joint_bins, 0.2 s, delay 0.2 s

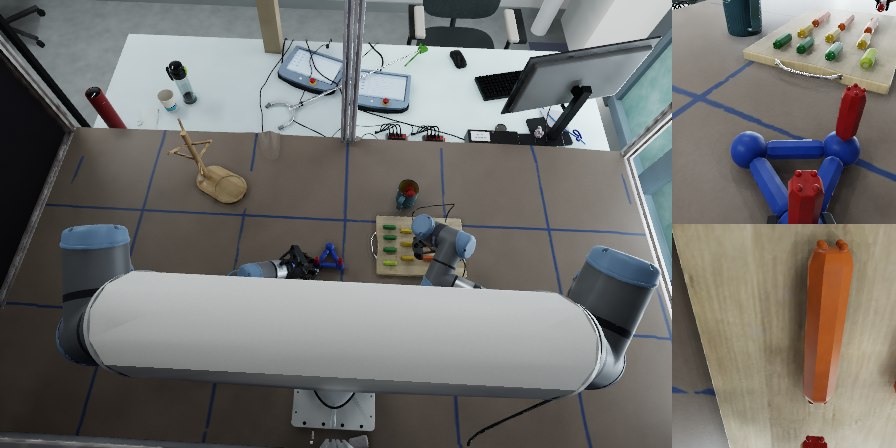R joints 35 -69 100 -113 95 -34, 441 -422 50, 1 -57 -82, 100 1 1, 16. L joints -19 -113 -77 -173 -85 -20, 400 89 19, 39 -67 -63, -86 -50 0, 34. Camera -144 5 1489, 44 1 -90, 4 -100 1

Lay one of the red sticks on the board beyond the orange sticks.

128 128 128 128 128 128 0 128 128 128 128 128 128 1
